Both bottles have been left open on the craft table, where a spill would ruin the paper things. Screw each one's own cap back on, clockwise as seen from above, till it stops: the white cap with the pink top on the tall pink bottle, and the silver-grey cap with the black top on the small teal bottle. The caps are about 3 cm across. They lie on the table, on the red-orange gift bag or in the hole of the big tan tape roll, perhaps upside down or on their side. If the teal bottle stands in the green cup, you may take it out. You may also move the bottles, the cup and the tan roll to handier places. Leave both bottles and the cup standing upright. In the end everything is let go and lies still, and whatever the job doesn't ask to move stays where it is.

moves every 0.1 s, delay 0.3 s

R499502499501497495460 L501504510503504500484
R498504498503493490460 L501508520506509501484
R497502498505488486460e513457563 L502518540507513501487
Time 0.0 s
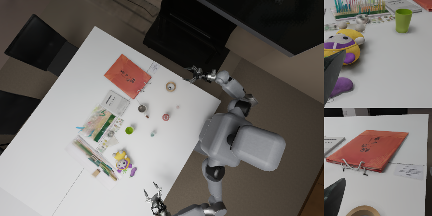C586 R539746343405526519520500598089e682759283 L466747122442527577580501559088e593733093

R497503498505484483475e513440576 L502526555507515501500e478497495
R496514498505482482488 L504529565505516501500e476494493
R494520498503483484495 L504531564503516501500
R490531496502482486500e488441557 L506528565502515501500
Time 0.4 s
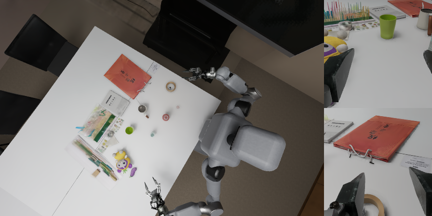C586 R538747341408539508507496600046e684750297 L467751133453519586588499548073e588735093

R486540494502480487500e481436558 L505526566501515501500
R484556491501477486500 L505525566499515500500e461491496
R482563490501476486500 L505524566498516500500e454486496
R482562491501475487500 L507522559496516500500
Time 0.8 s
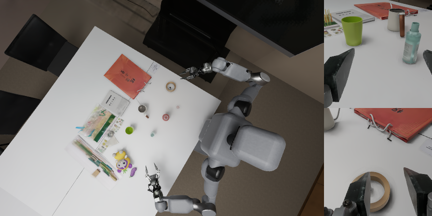C586 R534755339418556487479493597038e681727323 L469763159472515595596499528072e577734092

R484557492502474489500 L506521551496515500500
R491545498504478490500 L502515536496512500500
R498537499504482490500 L500511525496509499500
R500520500502491495500 L499505512498505499500e483496503
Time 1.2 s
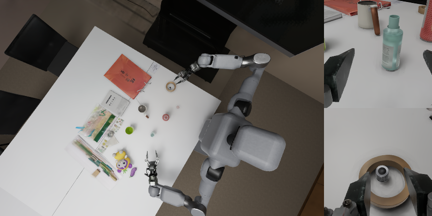C586 R525775332436566460446498584038e660699345 L471772184493518598600500507072e561731092

R500509502501498498500 L499501504e492495500
R501502501 L499502499
hold
hold
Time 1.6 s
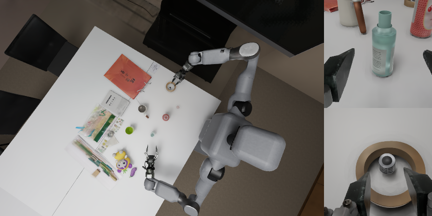C586 R523786331451572451430500571038e635681352 L472776193505522597600499496072e551732095

hold
R498505499 L499505509
R496509497 L500510518
R494513494 L501513526
R492514493 L502513529
R492516493 L502512530
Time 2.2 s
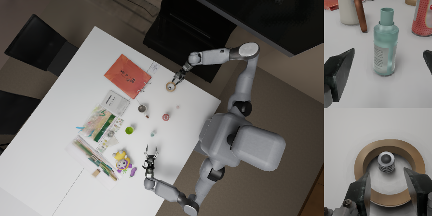C586 R523787331451572452430501572038e634681352 L472777194504522597600499496072e551733095

R492516492 L502511530
R493515492 L502509527
R493514492 L501507524
R493512493 L501505520
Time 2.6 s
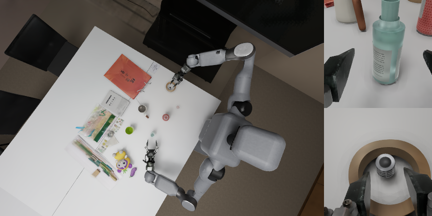C586 R519792329451572452431500572038e628681353 L472783205504523597600499496072e549739099

R493511493 L501504518
R494509493 L501503515
R495508493 L501502513
R497505496 L501500508
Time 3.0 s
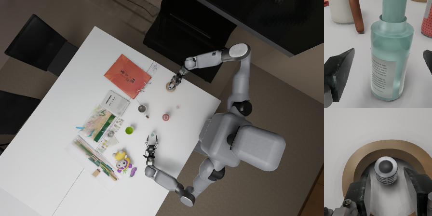C586 R517797327451572452430501572038e622682353 L472787213504522597600499496072e548744103

R498502498 L501500504
hold
hold
hold
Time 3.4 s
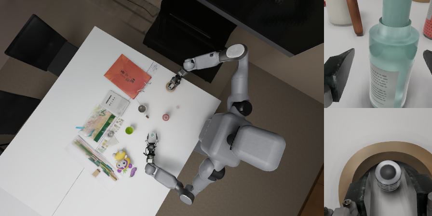C586 R515800325451572452430501572038e618682353 L473788217504522597600499496072e547746105

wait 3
R500499500500500500492 L501499500500500500492
R500499500500500500492 L500499500500500500492
R500499500500500500484 L500500500500500500484
R500499500500500500484 L500500499500500500484
R500488500500500500484 L500500499500500500484
R500476500500500500484 L500500500500500500484
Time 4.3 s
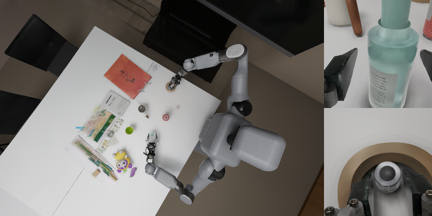C586 R515800325451572451430501572030e618682353 L473787218505522597600499496065e547746105

R498464498501496501492 L500500500500500500484
R497460496501492501492 L500500500500500500484
R484467475502486501492 L500500500500500500484
R472476456503481501490 L500500500500500500484
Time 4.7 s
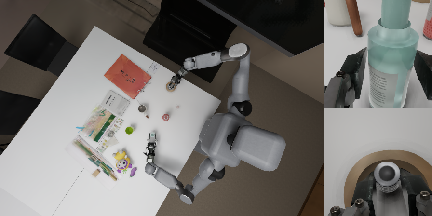C586 R515794325452573451430501571027e620680353 L473787218504522597600499496044e547746105

R468484441503480501490 L500500500500500500492
R469491441502483500490 L500500500500500500492
R471494440501486499490 L500500500500500500492
R471493439501487500490
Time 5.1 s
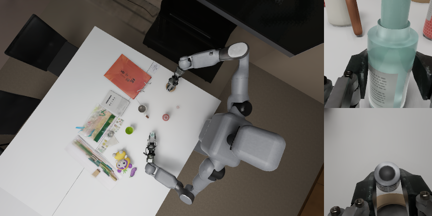C586 R508782313462574444417499555027e613675351 L473787218505522597600499496040e547746105

R472491439500487500490
R472490439500488499490
R472488440500488499490
R473486439500488500490
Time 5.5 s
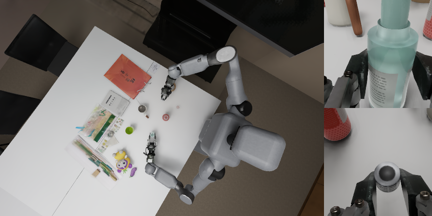C586 R496779290473574439408498538027e592672345 L473787218505522597600499496040e547746105

R473485440500488500490
R475485439500488500490
R475484439500488500490
R476483439499487499490
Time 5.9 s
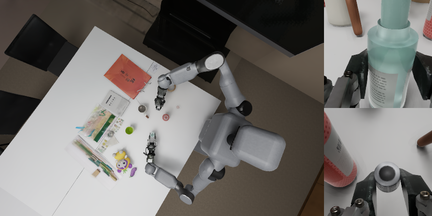C586 R485773266484575435403499523027e574672335 L473787218505522597600499496040e547746105

R478483438499485499490
R478485437498484500490
R485494448498484500490e467528458
R491503462498486500490e474532465
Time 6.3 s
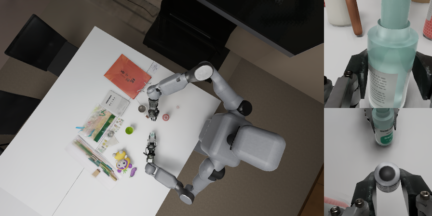C586 R476767242498574433400501504027e557674320 L473787218505522597600499496040e547746105

R495504481498493500490
R497502493
hold
hold
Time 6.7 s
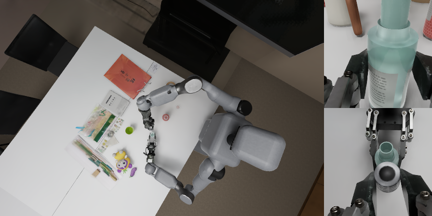C586 R472764224512573432401501483027e545682305 L473787218505522597600499496040e547746105

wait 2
R501501492
R503501483
R506503474
R507504471e496508494
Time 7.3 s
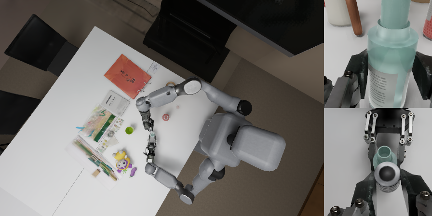C586 R471765223512573432401501483027e544683304 L473787218505522597600499496040e547746105

R505507477e496513496
R504511481
R503513490
R503511496
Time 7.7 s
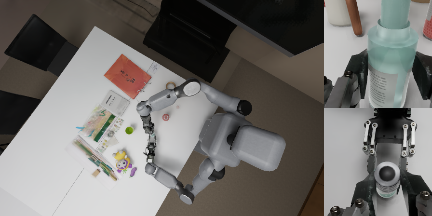C586 R472766215512573433401500483027e543684302 L473787218505522597600499496040e547746105

R501510500
R501512500e500516503
R500513500e500519503
R500512500
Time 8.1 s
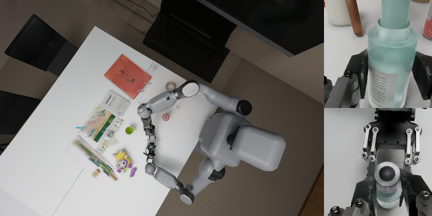C586 R473770211512572432402500483027e542688301 L473787218504522597600499496040e547746105

R500507501
R500503501
R500502501
R500502501
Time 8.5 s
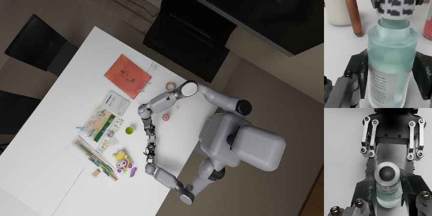C586 R473774211513573432402501482027e542693302 L473787218504522597600499496040e547746105

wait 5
R499504500500509500490
R499506500500518500490
R501506502501526500490
R502506502501531500490 L502500501
R504506503501530500490e524513538 L503500501
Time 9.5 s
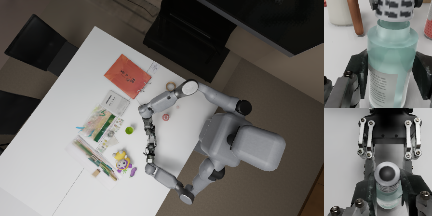C586 R472774211506572431400500491027e544693305 L472787217504522597600499496040e547746105

R505506503501529499490e520517529 L503500501
R504506503500527499490 L503500501
R505506503501525499490 L503500501
R505506503501524499490e504505504 L503500501
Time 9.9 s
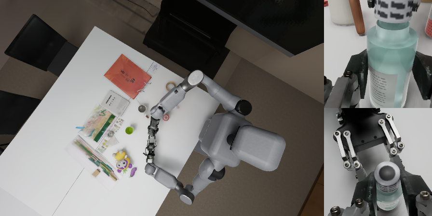C586 R471774211477571434406500534027e552694319 L472788217503522597600499497040e547746105

R504506503501524499490e498499498 L503500501
R504506503502523499490 L503500501
R504506503502524499490 L502500501
R504506502501526499490e486504481 L502500501
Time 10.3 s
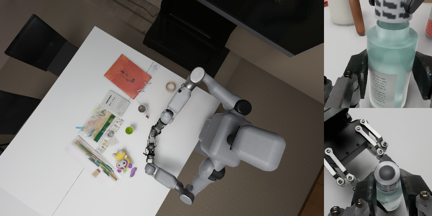C586 R470774211454571447425501566027e556699324 L472788217504522597600499497040e547746105

R503506501500528499490e481502473
R503505502501530499490
R503505501501533499490
R502504500501527499490
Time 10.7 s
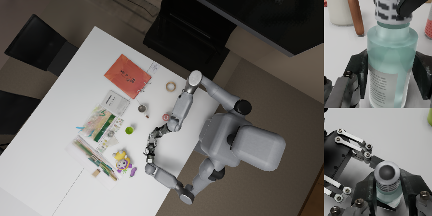C586 R470775212438571468455501589027e552702318 L472787217504522597600499496040e547746105

R501503498500520498490e486510467
R500502498499510499490e493504483 L498500499
R500502498 L498500499
hold
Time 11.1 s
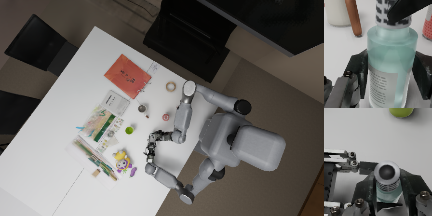C586 R471776214430572496494500600027e544707304 L473787218505522597600499495040e547747105

hold
hold
hold
hold
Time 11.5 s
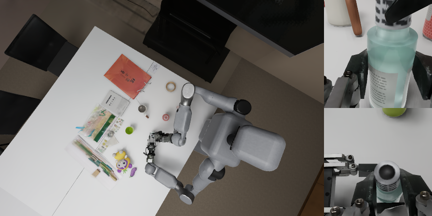C586 R471776213430572500500501600027e542708301 L473787218505522597600499495040e547747105

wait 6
R500501499500500499516
R500500499500500499516
R500500499500491499513
R500497497500481500505
R498495503500475501500e516470538
R498495503500471501500e519467539
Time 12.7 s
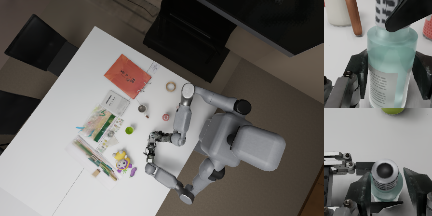C586 R471777213431573498498501600039e543708302 L473787218505522597600499495040e547746105

R497495505501471501500
R498497506501474501500
R497496505501476501500
R497497505501477501500
